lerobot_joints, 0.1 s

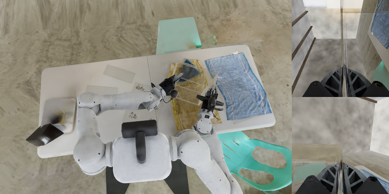R joints -149 -58 112 -133 33 -13 -33, 335 -436 317, 91 -42 3, -42 -91 1, 3. L joints 27 -75 8 -100 21 34 11, 414 -264 336, 58 -82 -1, -1 1 -100, 3. Camera -31 -19 1291, 32 -2 -95, -9 -100 -1
{"right_j1.pos": -149.0, "right_j2.pos": -57.8, "right_j3.pos": 112.1, "right_j4.pos": -132.6, "right_j5.pos": 33.2, "right_j6.pos": -12.9, "right_j7.pos": -32.8, "right_grip.pos": 3, "left_j1.pos": 27.2, "left_j2.pos": -75.4, "left_j3.pos": 8.3, "left_j4.pos": -99.6, "left_j5.pos": 21.4, "left_j6.pos": 34.0, "left_j7.pos": 11.3, "left_grip.pos": 3}

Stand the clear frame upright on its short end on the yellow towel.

{"right_j1.pos": -148.7, "right_j2.pos": -57.9, "right_j3.pos": 111.3, "right_j4.pos": -131.6, "right_j5.pos": 32.4, "right_j6.pos": -13.8, "right_j7.pos": -32.8, "right_grip.pos": 0, "left_j1.pos": 27.8, "left_j2.pos": -75.6, "left_j3.pos": 8.5, "left_j4.pos": -98.8, "left_j5.pos": 21.9, "left_j6.pos": 33.7, "left_j7.pos": 12.3, "left_grip.pos": 0}
